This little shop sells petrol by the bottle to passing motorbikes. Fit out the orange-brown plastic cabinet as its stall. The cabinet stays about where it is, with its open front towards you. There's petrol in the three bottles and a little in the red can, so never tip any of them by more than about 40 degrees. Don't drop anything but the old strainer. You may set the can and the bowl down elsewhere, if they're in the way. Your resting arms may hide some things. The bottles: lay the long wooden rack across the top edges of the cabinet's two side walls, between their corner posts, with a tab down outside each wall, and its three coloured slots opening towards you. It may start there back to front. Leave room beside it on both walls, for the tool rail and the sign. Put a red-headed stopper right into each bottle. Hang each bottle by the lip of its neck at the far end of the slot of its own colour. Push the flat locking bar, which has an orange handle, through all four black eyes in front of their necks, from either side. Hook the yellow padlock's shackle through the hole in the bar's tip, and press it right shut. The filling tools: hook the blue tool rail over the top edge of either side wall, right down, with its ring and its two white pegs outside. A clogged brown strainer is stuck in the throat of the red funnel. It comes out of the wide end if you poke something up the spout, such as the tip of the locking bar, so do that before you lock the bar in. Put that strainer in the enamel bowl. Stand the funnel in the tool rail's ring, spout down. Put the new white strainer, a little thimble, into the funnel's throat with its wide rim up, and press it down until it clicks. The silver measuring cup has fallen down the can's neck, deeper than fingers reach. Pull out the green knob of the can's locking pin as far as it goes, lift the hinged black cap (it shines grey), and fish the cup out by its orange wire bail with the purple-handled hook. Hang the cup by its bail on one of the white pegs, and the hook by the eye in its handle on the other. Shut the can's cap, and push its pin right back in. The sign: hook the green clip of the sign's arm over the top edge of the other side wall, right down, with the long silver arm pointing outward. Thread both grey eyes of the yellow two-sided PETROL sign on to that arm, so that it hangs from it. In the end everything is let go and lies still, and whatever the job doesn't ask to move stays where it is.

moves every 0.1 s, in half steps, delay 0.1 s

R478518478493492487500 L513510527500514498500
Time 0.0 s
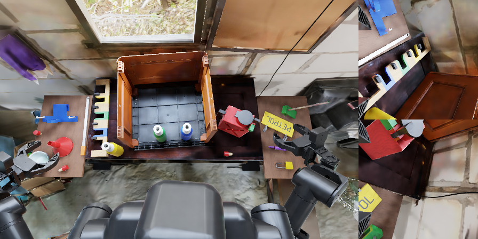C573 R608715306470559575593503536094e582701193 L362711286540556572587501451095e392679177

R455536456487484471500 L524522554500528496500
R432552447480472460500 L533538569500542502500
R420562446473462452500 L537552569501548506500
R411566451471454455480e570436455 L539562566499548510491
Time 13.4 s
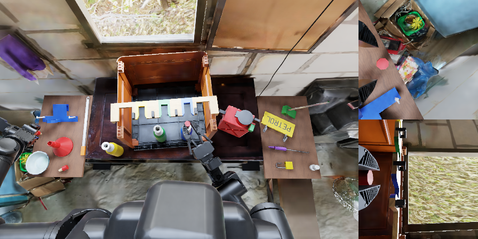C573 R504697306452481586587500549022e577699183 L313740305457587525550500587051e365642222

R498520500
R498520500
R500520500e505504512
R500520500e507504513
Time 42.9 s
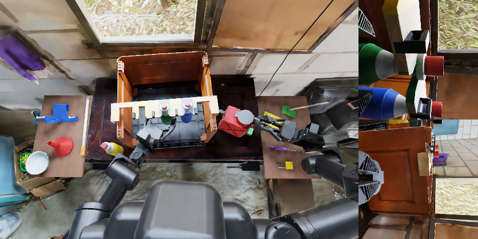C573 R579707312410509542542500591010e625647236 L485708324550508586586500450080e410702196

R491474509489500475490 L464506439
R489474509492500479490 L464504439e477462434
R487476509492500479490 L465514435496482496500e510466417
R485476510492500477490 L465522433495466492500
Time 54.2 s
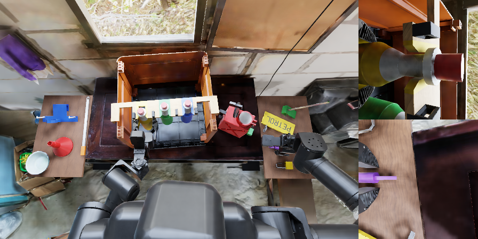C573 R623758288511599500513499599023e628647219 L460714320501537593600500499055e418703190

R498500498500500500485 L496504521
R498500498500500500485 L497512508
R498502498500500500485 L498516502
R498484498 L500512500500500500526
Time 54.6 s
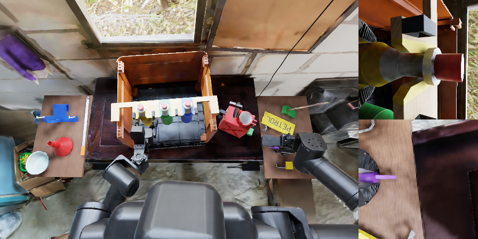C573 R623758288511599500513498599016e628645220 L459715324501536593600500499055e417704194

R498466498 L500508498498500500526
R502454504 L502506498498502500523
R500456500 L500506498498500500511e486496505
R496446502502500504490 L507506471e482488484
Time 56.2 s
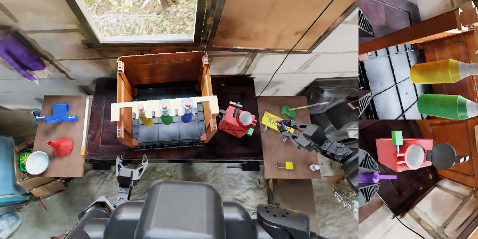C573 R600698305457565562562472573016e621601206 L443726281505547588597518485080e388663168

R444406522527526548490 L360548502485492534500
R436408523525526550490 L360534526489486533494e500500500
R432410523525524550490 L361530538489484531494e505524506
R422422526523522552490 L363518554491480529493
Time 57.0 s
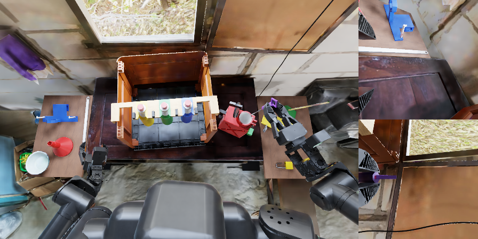C573 R576668316460508591592506540016e625612202 L389737294464555575584554501073e383668177

R492508501 L375488571490470519500
L374482569491470515500e503562592
L378486563489468511500e506556598
L381490554486466505500
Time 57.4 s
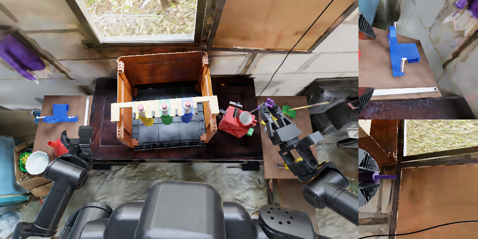C573 R574670317461506592592510539016e627617205 L364736307442555560575565513073e382680195

L381488550486466503500
L403496538490474499500
L430508527492480497500
L467514507494490497500
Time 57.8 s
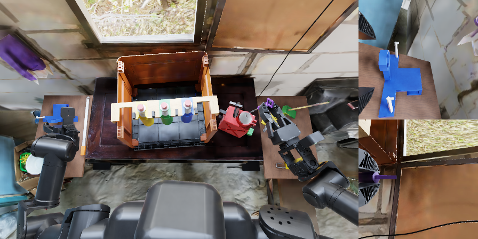C573 R574670317461506592592510539016e627617205 L343734316431558543571567523073e383685213

L490506501
L500506496
L497506494
L497506494
L497506494
L497506494
L499506494
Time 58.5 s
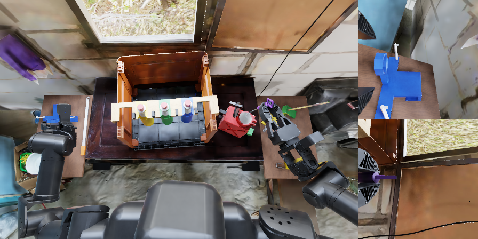C573 R574670317461506592592510539016e627617205 L340735317431559541571567524073e383685217

L500506496
L500504496
L500502496
hold
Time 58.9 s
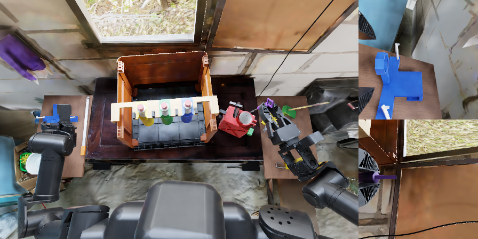C573 R574670317461506592592510539016e627618205 L340735317431560540571567523073e383685217

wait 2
R498516502498498500490
R497532506494496501490
R498556504494498501490
R498566504
R498576500
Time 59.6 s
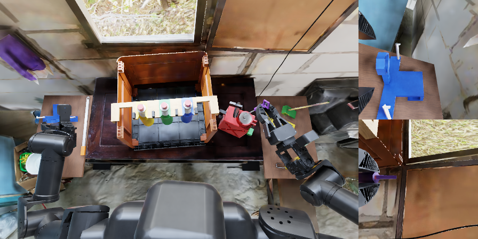C573 R573677317459508591591511541016e628622208 L340736317431560540571567523073e383685217

R500574500
R500574500
R500574502
R500564502
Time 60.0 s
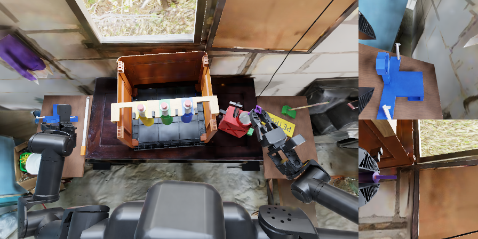C573 R571691318459508591591511541016e629633214 L340735317431560540571567523073e383685217

R502550500
R504538500
R506536499502500500490
R504534500
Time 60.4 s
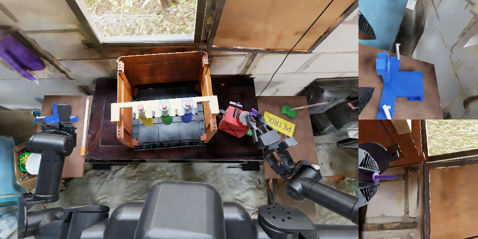C573 R571700318458507591591511541016e629641217 L340735317431560540571567523073e382685217

R504536500
R504522500
R504510500
hold
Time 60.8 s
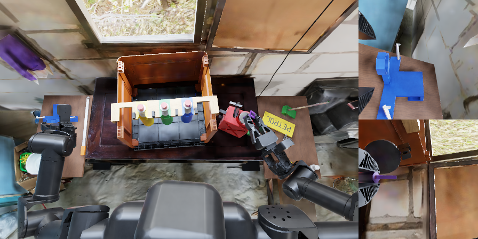C573 R571705318458507591591511541016e628646219 L340735317431560540571567523073e382685217

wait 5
R498500498502480498490 L487514509
R496498498505460493490 L472526521
R507496505507456491490 L464534522
R507494505507456491490 L464534522498500500500
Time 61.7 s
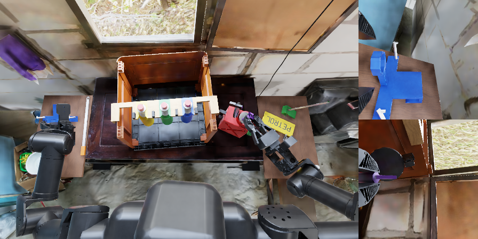C573 R570706316441507581581508558016e628646220 L337739319431560540571566523073e382684219

R505496506505456491490 L473524515
R503496506503456492490 L483514510
R503496508503456490490 L492506505500500500460
R503494508503456490490 L498504502500500500460
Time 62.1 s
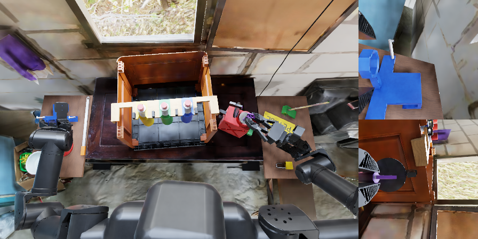C573 R569706315418509556557503582016e628648223 L332743322431560540571567523069e381682222

R503494510503456490490 L500500502500500500460
R501494510503456490490 L500500502500500500460
R503482512504476496490 L500500502500500500460
R505470512 L500500502500500500460
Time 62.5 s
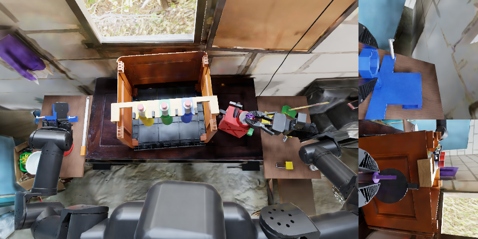C573 R569706315405515528528499596016e626652229 L332743322431560539571567523045e381682222

R504470504 L500484502500500500460
R502468502 L500466502
R500464502 L498452504
R500462502498502500490 L496450502
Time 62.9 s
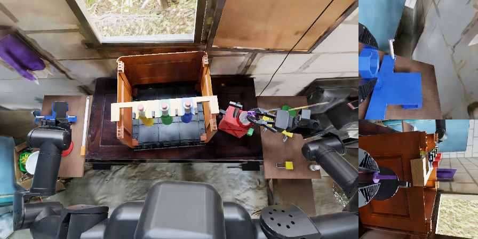C573 R569701316405515527527499596016e626650229 L332739322431561539571567522045e380681222

R500456504496502502490 L517458512509514491490
R500454504 L538462522516526482490
R500440502 L563462528522536478490
R500428502500498502490 L582462534525544473490
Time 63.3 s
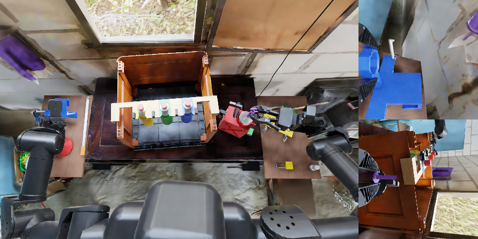C573 R569693316405515528528501596016e628645226 L338731326443563552580558518045e376676216

R500420502 L590460533529546473490
R498420502 L587460529529544473490
R498420500 L587460527529544473490
R498420500 L583458526529544473490
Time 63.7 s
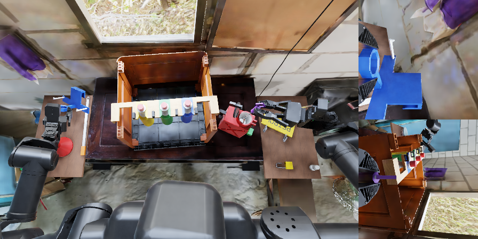C573 R569679317405514527528502596016e629638222 L358723334478557579593537498045e374671203

R498420500 L579456524531542471490
R498420500 L575456525531540471490
R498420498 L579454524533540470490
R500420498 L581450526533540468490
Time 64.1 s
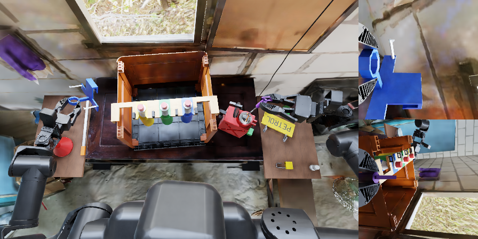C573 R569664317405514527528502596016e629632218 L376713339517538591594520474045e377674200

R500420500 L579448530533540466490
R498420500 L578444534535538466490
R498450498 L578444534535536464490
R498480498 L582444536534536462490
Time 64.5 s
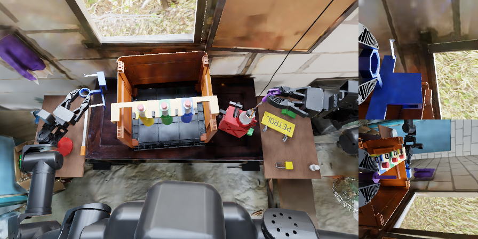C573 R569650317405514527528502596016e629628215 L393702344550508586586507450045e382683209

L566462532527528469490
L549480525518520476490
L524490514509508487490
L507494507
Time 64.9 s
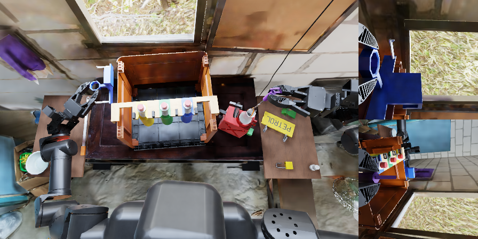C573 R569649317405514527528501596016e629628215 L406697349564484575576500435045e390692222

L498496502
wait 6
L514510497
L526520495498502502490
L533528493
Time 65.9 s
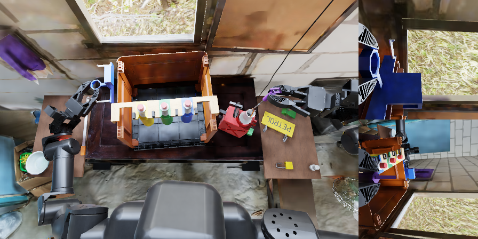C573 R569649317405514527527501596016e629628215 L407697349564483575576500435045e392693223

L530526495
L520532496
L508534497
L503526488
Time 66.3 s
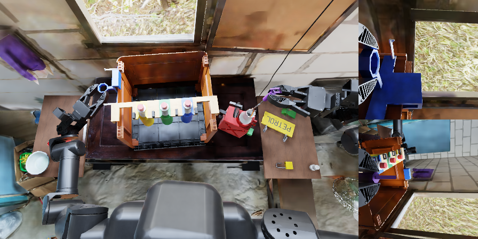C573 R569649317405514527527501596016e629628215 L412703348565484575576500434045e394695222

L504518476
L504516461
L503510455
L503508455
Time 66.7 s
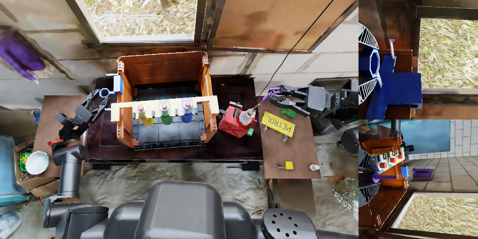C573 R569649317405514527527501596016e629628215 L413706343565484574575500434045e395696219

L501508456
L501512466
L502514478
L503508490
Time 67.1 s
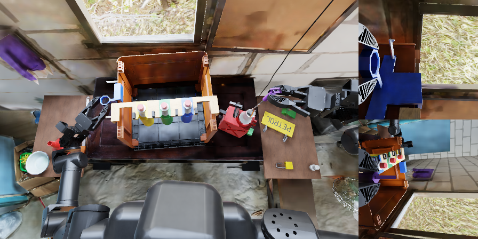C573 R569649317405514527527501596016e629628215 L413708336565484575576500435045e394696212

L502502496
hold
hold
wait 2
R485496475494500499490 L500504498
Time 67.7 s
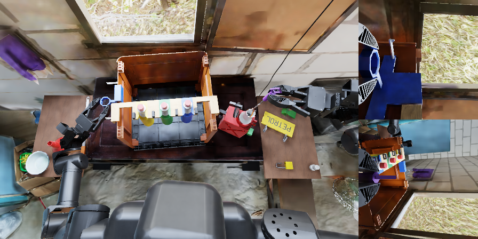C573 R569649317405514527527501596016e629627214 L414709335565484575576500435045e395696211

R469494453490498497490 L500508500
R445496437485496495490 L500506500498500502521
R429500431481496496490 L500502500498500500521
R413504435481494494490 L500500500500500500518
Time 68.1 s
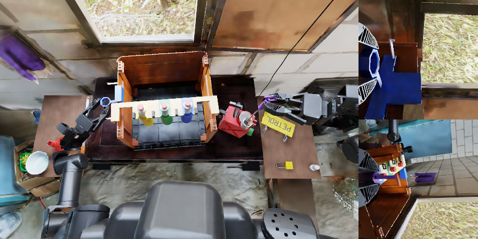C573 R561647307405518525527509596016e628621208 L414709335565484575576500434051e395696211

R406508445481492494490 L500504500500500500508
R401510456485492495490 L482508480
R400512464490494497490 L466512459
R394516471492492497490 L453518451
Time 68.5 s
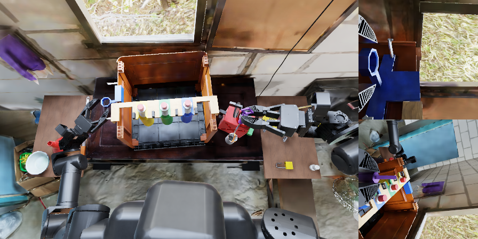C573 R543649298405524519524519595016e627618206 L412709332565484574575501434064e394695210

R393518477494492497490 L453518449
R394516483496494498490 L477494454494516501500
R396516486498494500490 L502470460490534501500
R396516488502494502490 L528434459490546501500
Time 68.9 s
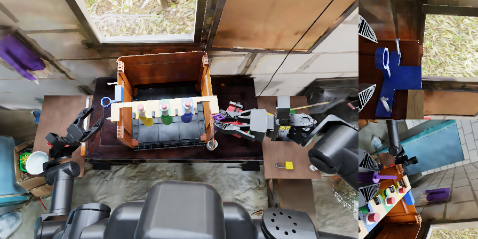C573 R522653294405527515522523595016e628625215 L406709322571485569569499428064e390691206

R399516492504494502490 L543420451490550501500
R399516494504494500490 L557412448492552503492
R399514498506496501490 L563414451492552503492
R400512502510496503490 L572416456492552503487
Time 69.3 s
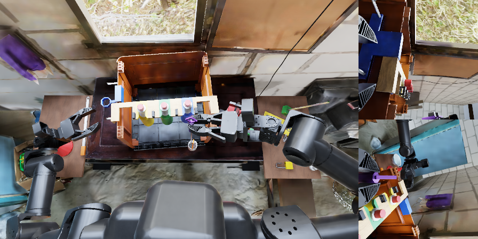C573 R501657294405527514519520596016e626642233 L415692312591490540539494408061e379680208

R402516502510496503490 L574418460494552505491
R400514506510496503490 L581422468501552506489e479470552
R401514510512498503490e422584580 L586428473505550508493e488478564
R399512514515498505490e415580571 L596444480511542509495
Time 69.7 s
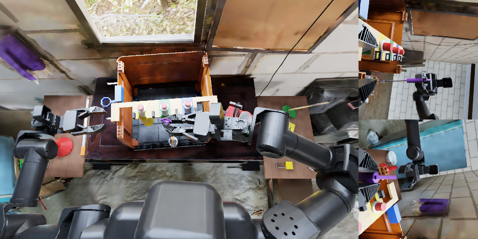C573 R481660295404525514517512598016e615658251 L431676304600493504503492400048e373672216

R399508514517500506490 L605460483515536511500
R419508512512500503490 L591480485511524507500
R439504508506498501490 L573490487506512503500
R471502509 L539500492
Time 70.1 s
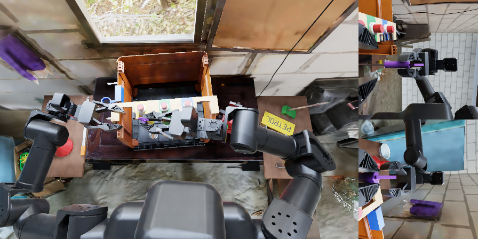C573 R464661298404521516517503599016e600669262 L449669301598500483483500402045e374671226

R490502503 L514500497
hold
hold
hold
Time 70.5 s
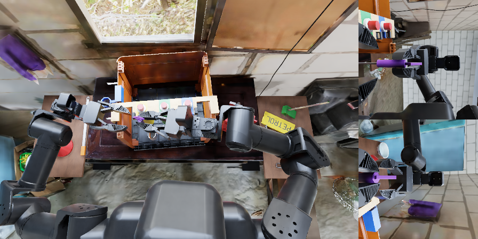C573 R461661298403521516516502599016e597670264 L452669300598500481481500402045e375672227

hold
hold
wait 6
L516500496
L531500493498502498500
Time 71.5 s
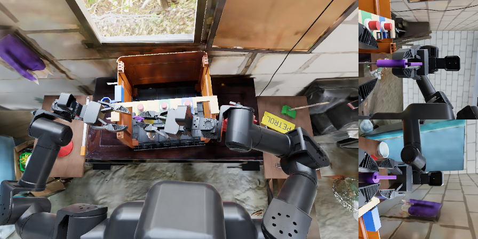C573 R461661298403521516517502599016e597670264 L453669300598500482482500402045e375672227

L541500486
L541500488
L541498488
L541498488
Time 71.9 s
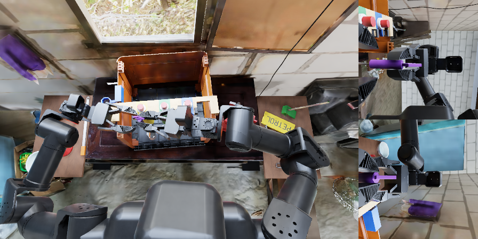C573 R461661298403521516517502599016e597670264 L460669299598500481481499402045e376674228

L533498491
L523498492
L512498495500502500460
L504498498500502500460
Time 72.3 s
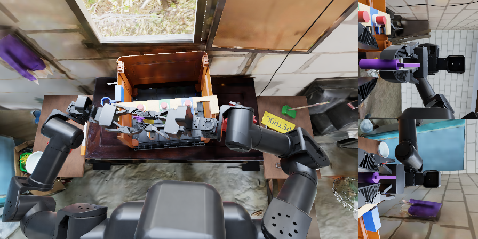C573 R461661298403521516517502599016e597670264 L466669298598499481481499402040e377675228

L500500498500500500465
L500500498500500500485
L500500500500500500486
L500500500500500500486
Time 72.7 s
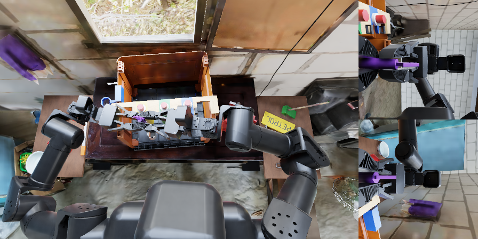C573 R461662299404521516517502599016e597670264 L466669297598499481481499402016e377675228

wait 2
R500500498500500502514
R500500500500500502513
R500500498500500500511
R502504500500502498505
R520498498
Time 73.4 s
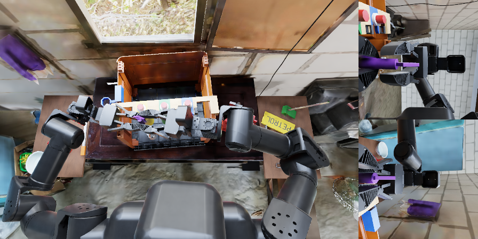C573 R461661298403520516517502599027e598670264 L466669297598499481481499402016e377675228

R540494494
R550494495 L492470503498500498490
R549494491 L486442505494500497490
R549494491 L477416508494500497490
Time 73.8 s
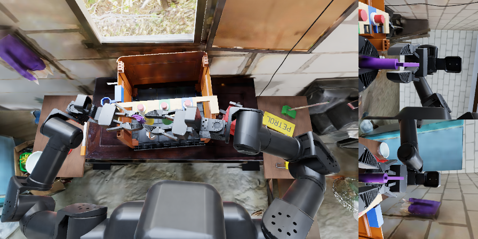C573 R468660297403520517517502598028e604667260 L465666298598498481481496402016e376674229

R550494493 L473406509492500497490
R565490487500500498500 L469402513492498499490
R583486482502500496500e563456429 L469404515492496501490
R602484474501502490500e575428404 L462406518492492503490
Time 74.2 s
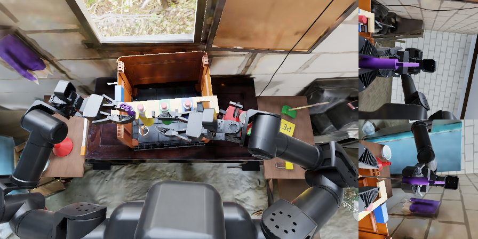C573 R480657295403520516517502599028e614660249 L460648300598494481481489402016e372665231

R613482462501504488500 L454408523492490505490e485454510
R608488459500504484500 L445416530495486511490e485450508
R598500454498504478500 L439422534497482512490
R598516456491506469500 L428442544502478516490
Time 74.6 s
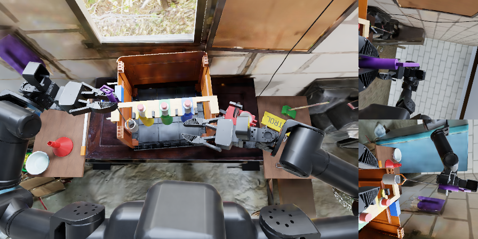C573 R502653287406528517518500598028e627636226 L451631305599499490490482402016e369655232

R602532459486506459500 L423462552504474518490
R596546490483508453500 L422490558506474516490
R586554517479510452500e476436496 L422508560508476515490
R562542534482508460500e484454536 L426530562507480511490
